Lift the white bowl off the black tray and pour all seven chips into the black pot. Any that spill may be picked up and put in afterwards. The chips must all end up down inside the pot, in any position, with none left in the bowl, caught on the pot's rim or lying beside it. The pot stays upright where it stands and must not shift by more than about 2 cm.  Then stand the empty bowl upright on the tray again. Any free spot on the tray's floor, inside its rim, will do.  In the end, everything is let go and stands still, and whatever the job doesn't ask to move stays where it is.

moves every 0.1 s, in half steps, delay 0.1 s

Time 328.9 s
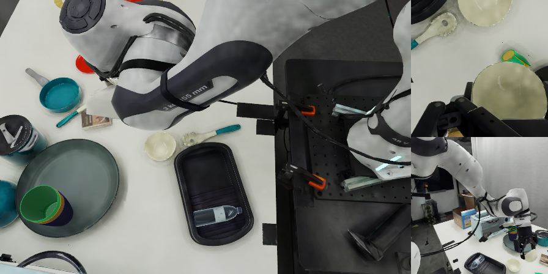C564 R468651351507597523402502518081e558521306

R559506430463504511490
R561508431462506513490
R557510437464506513490
R556512438462506513490
R557516440462508513490
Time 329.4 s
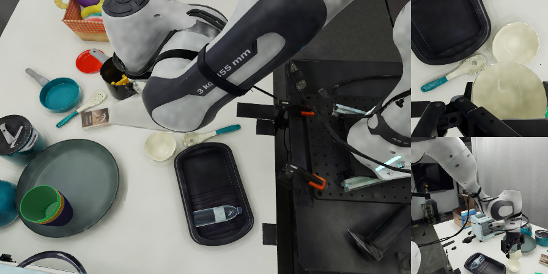C564 R479653334502600501401502516081e567513314

R551516449463508511490
R551520455463508511490
R551524455460508511490
R542524469466510509490
R540530470465510510490
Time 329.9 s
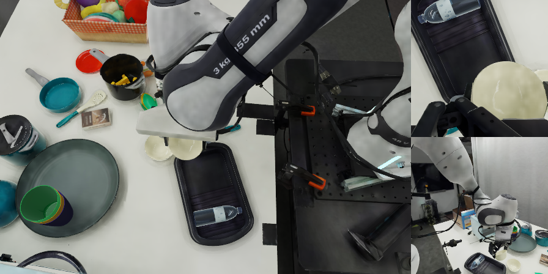C564 R489656319498597475401502514081e572510321

R540538470460510511490
R539546469455510510490
R540552473452508507490
R529558485451508506490
R521566494453508505490
